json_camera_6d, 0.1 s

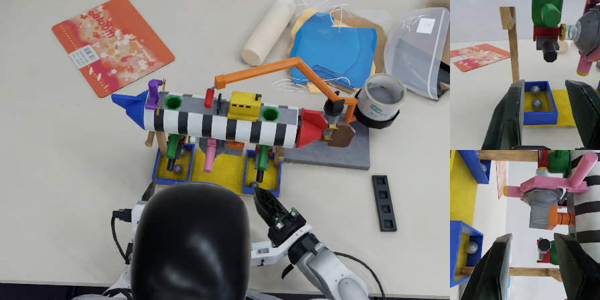R 60 82 854, -61 -69 39, 0 -50 -87, 33. L -107 64 864, 15 -87 48, 99 13 -7, 33. Camera 893, 0 -50 -87
{"right": {"position": [0.060, 0.082, 0.854], "rotation": [-0.790, 0.533, -0.303, -0.002, -0.496, -0.869], "gripper": 0.033}, "left": {"position": [-0.107, 0.064, 0.864], "rotation": [-0.002, -0.484, -0.875, 0.989, 0.128, -0.073], "gripper": 0.033}}

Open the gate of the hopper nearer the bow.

{"right": {"position": [0.062, 0.087, 0.848], "rotation": [-0.784, 0.542, -0.303, -0.003, -0.492, -0.871], "gripper": 0.034}, "left": {"position": [-0.109, 0.071, 0.859], "rotation": [-0.002, -0.482, -0.876, 0.989, 0.127, -0.072], "gripper": 0.034}}
